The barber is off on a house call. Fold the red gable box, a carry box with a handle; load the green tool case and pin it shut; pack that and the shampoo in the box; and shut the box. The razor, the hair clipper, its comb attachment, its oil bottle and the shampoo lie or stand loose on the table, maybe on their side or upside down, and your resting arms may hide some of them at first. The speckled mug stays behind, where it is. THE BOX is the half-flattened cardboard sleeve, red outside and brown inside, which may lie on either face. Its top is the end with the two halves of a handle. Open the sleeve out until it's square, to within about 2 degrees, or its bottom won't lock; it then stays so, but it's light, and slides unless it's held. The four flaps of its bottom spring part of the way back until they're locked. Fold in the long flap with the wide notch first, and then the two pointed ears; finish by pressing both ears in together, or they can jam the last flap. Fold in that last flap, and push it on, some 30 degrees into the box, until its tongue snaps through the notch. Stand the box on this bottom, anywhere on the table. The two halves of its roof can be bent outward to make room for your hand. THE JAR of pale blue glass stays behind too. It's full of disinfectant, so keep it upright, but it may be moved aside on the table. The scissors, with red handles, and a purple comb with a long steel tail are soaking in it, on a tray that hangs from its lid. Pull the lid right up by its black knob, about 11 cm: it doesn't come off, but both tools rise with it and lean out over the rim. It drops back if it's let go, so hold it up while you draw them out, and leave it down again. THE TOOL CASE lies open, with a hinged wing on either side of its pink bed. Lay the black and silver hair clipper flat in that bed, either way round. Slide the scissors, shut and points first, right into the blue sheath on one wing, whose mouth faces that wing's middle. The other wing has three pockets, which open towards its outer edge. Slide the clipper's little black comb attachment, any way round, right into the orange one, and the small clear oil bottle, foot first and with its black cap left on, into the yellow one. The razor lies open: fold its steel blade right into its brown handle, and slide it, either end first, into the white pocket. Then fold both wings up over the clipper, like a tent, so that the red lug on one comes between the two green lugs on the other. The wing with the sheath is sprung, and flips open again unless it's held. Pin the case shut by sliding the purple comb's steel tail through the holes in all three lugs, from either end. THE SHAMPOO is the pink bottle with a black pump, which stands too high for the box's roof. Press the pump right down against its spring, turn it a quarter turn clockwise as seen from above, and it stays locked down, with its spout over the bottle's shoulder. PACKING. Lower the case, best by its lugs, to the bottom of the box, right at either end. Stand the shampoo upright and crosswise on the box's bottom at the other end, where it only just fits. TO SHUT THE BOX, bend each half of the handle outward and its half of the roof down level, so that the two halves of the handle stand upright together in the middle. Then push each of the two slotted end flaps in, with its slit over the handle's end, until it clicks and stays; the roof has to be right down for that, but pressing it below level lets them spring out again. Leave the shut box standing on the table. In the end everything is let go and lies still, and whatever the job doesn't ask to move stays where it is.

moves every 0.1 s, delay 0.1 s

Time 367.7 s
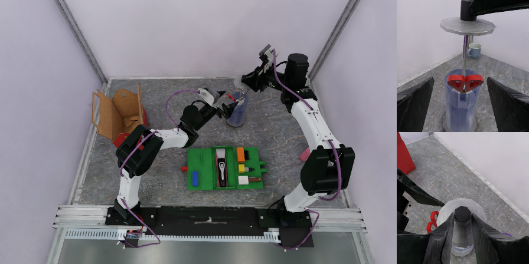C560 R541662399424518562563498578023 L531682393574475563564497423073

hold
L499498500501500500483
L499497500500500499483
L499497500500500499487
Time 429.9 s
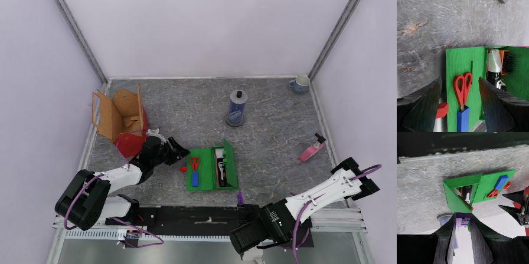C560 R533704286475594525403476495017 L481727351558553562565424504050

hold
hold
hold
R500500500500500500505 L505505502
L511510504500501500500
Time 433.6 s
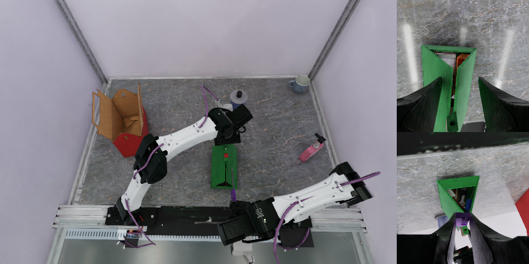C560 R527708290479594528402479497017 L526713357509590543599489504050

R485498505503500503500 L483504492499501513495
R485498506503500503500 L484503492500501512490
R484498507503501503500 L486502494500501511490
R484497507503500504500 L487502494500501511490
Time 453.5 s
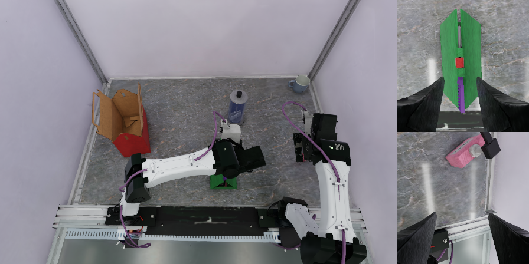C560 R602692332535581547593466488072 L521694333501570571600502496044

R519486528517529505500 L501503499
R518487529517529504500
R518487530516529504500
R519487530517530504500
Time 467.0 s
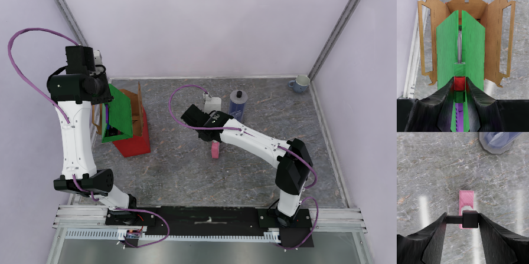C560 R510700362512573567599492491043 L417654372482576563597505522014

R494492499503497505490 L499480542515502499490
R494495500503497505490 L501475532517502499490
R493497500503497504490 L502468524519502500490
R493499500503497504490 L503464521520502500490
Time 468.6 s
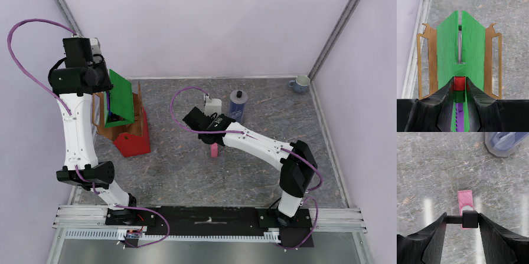C560 R508699362506571570600498494043 L417648382485566573598500520014

R503501499 L500503502
R504501499 L500504502
R504501499 L500504501
R504501499 L500503501
R504501499499501499514 L500503501
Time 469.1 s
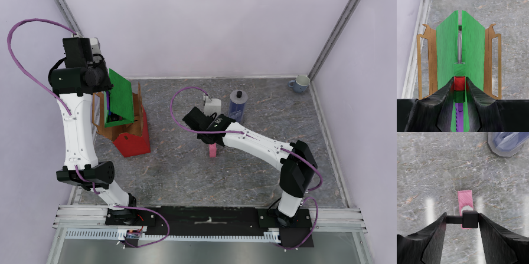C560 R508700362506571570600498494043 L417648382485566573598500520014

R503500500500500499513 L500503501
R503500500500500499511 L500503501
R503500500
R503500500
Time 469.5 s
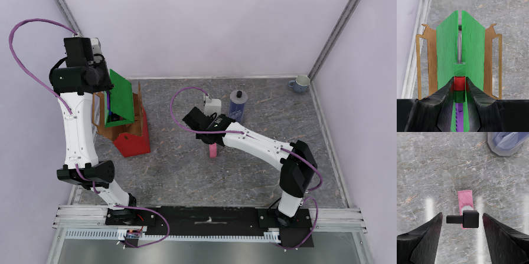C560 R508700362506571570600498494056 L417649383485567573598501520014

R502500500
R502500500500500499518
R502500500500500499518
R501500500500500499514
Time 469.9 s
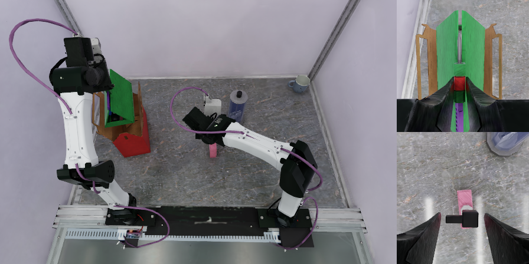C560 R508700362506571570600497494073 L417649383485567573598501520014

hold
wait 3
R503484500503500504500
R505470498506501507500
R507455496508500511500
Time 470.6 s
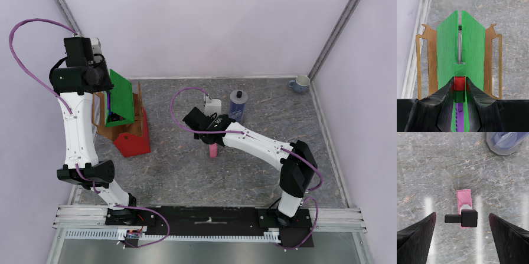C560 R509699362506571570600498494074 L417649383485567573598500520014

R508446494510500513500
R516455495509495510500
R522469496508490506500
R529487498507482500500
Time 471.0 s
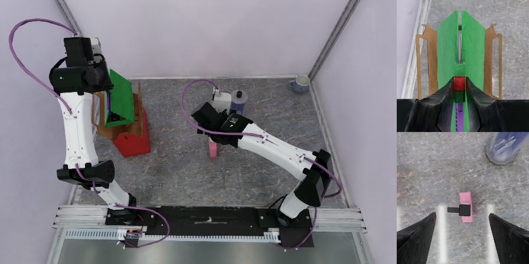C560 R513683359496563577599510496074 L417649383485567573598500520014

R530496500506476498500
R527497502507471497507
R523495502508467498507
R517494502508466499507
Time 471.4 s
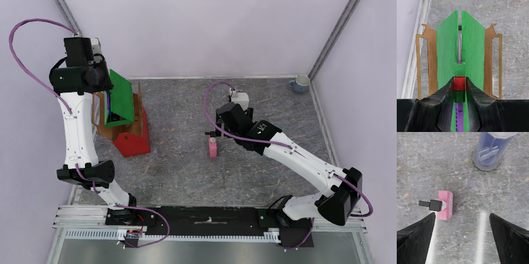C560 R529682359486561578599505513080 L417649383485567573598501520014

R511494501508468499500
R504495501507470499500
R494497500505476500500
R493498500505479501500
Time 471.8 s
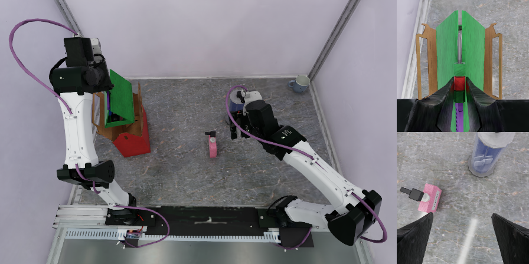C560 R537681359472558577594501534082 L417649383485567572598501520014

R493498500504481501500
R497498500504483502500
R498496501505485502500
R497497500504486502500
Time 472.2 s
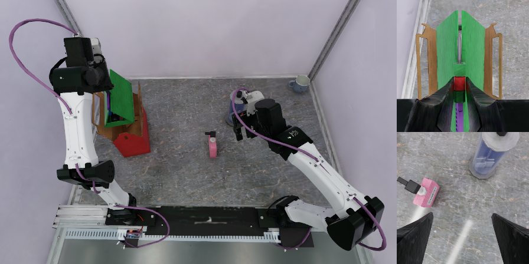C560 R540681359466558574590498543082 L417649383485567572598501520014

R495498500504486502500
R496497501504486502500
R495498501504488503500
R493498500503489503500
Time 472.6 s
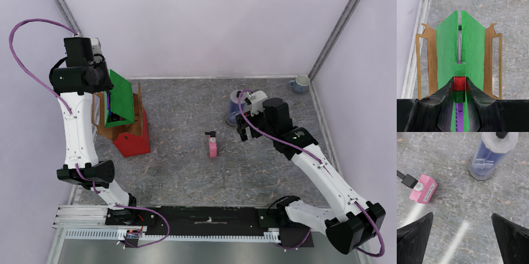C560 R542681359461557573587497549082 L417649383485567572598501520014

R490499500503491503500
R489498501502492503500
R489498501502494503500
R490498501502494504500
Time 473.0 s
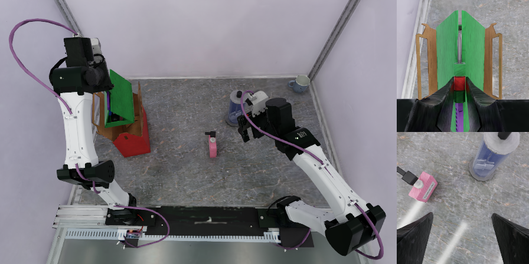C560 R542681358458556571585496553082 L417649383485567572598501520014

R491499502502496503500
R493499502501497503500
R496498502
R498498502
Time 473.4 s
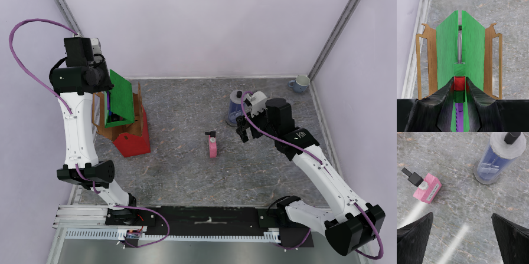C560 R540680358454554570583498556082 L417649383485567572598501520014

hold
hold
R501502500
hold
R501502500
hold
R501502500
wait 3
R497509500502494502500 L499507502
R493518500504487506500 L498515505498499500490
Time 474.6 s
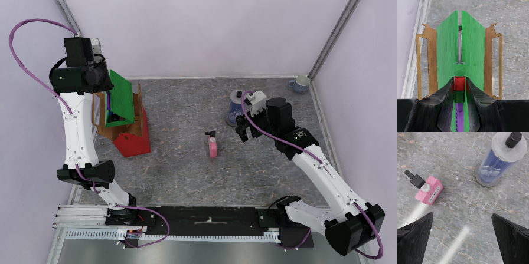C560 R539680359453553570583499556082 L417649383485567572598501520014

R489525500505480509500 L497522507
R483522498508475511500 L497526509497498499490
R477511499512472514500 L496526510
R474508500514470515500 L496523509500498499490
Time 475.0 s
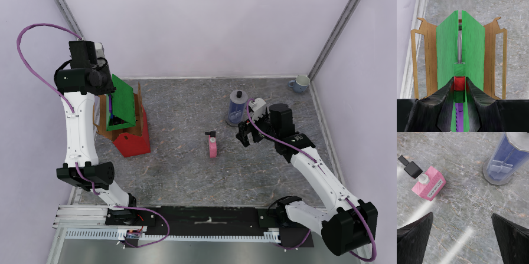C560 R539693358440550562574505567082 L417657384485572568598501521014

R474510500513470514500 L496522508
R475512499513470514500 L496521507502499500490
R475512498513470514500 L497521507
R477512496514470515500 L497522507502499500490
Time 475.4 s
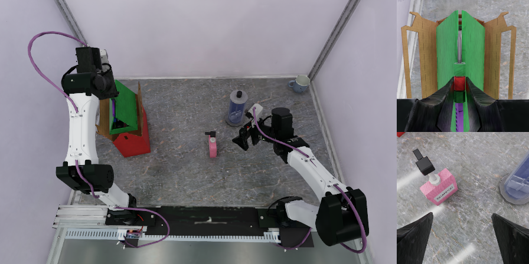C560 R534701359422539549556509582082 L416664384485573567598501521014

R478511496514470515500 L497527507
R479510495514470515500 L497532506
R480510494514470515500 L497536504
R481511493514470515500 L497537504
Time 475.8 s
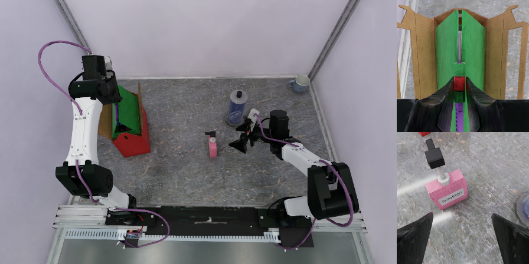C560 R530709360409526532535509593082 L416674385485574565598501521014

R483514491514472514500 L497536505504499500490
R485515491513474513500 L497536506504499500490
R489513492512480511500 L497536507505499500490
R493512493510485508500 L498537506505499500490
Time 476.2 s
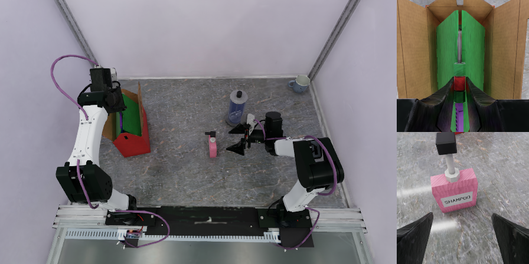C560 R526718359402515513514506599082 L416687384485575565598502521014

R496512496509490506500 L498534505504499500490
R498514496507493504500 L498529504504499500490
R498511495505495503500 L498516505505499500490
R499505494503496503500 L498514504505499500490
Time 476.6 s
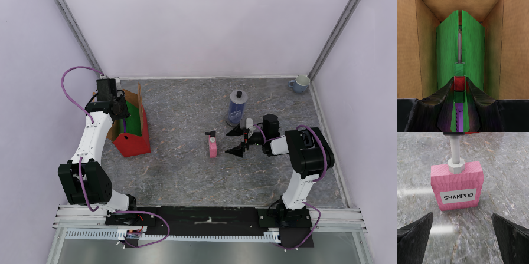C560 R525724360401511509509501600082 L416697384485575565598502521014

R499499493502496503500 L498513503504499500490
R499497494501496502500 L498512501504499500490
R499499493499496502500 L499512497
R500500492498496501500 L500511494
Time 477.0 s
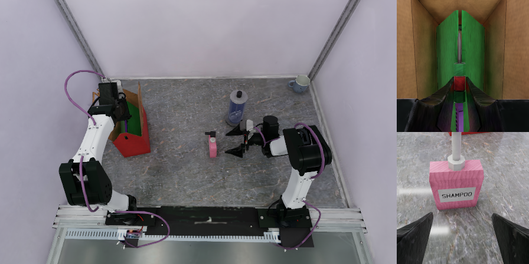C560 R525723360401510508508497600082 L416700385485573567598501521014

R500500493498497501500 L499508495
R500501495498498501500 L500506494
R500501497 L500505493
R500501498 L501506493
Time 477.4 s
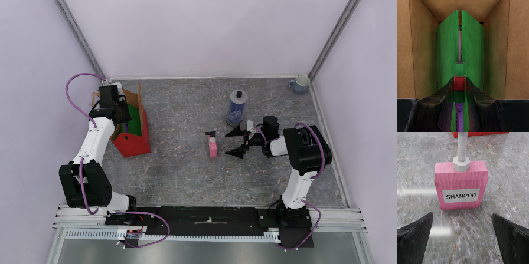C560 R525723358401509505505498600082 L416701384485572567598501521014

L501506491
L501507490
L500507491
L500507493
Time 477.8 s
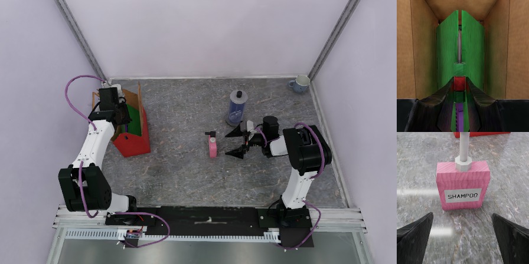C560 R525723358400509505505499600082 L416701382485572568598501522014

L500506496
L499507497
L499507497
L499507497
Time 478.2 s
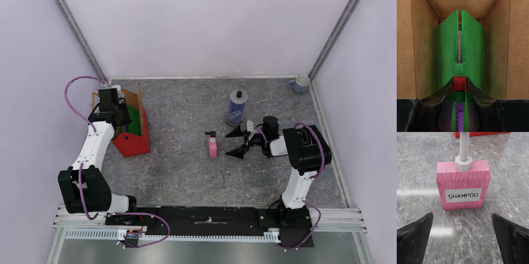C560 R525723358400508505505499600082 L416701381485572568598500522014

L499506497
L499504498
hold
hold
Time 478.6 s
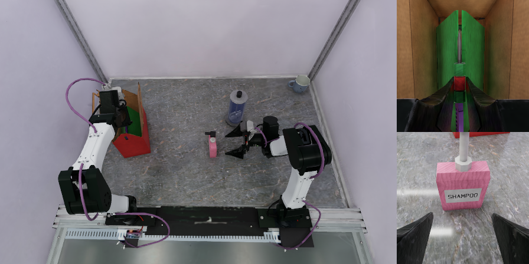C560 R525723358400508505505499600082 L416703380484572568597501522014

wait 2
L500503500
L500506500
L500508500
L500509500
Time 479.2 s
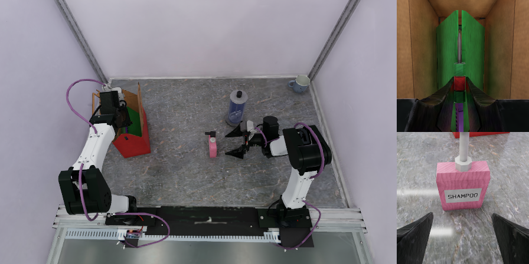C560 R525723358400508505505499600082 L416704380484572568597501523014

L500506501
L500504501
L500502501
hold
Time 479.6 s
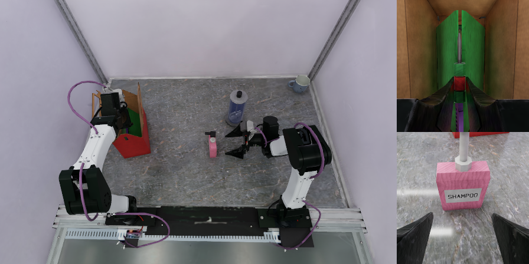C560 R525723358400508505505499600082 L416705380484572568597500523014

L500501501499501500514
hold
hold
L502506497497501500491
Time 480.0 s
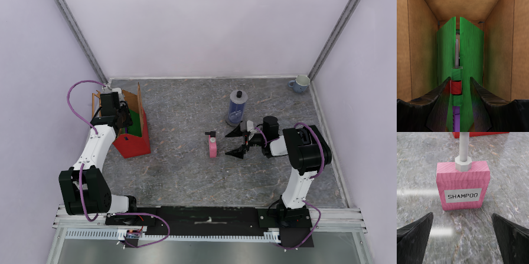C560 R525723358400508505505499600082 L416703382483568571597500523026

L502511494494501499490
L502512493493501499492
L501511493494501499500
L502511493494501499500
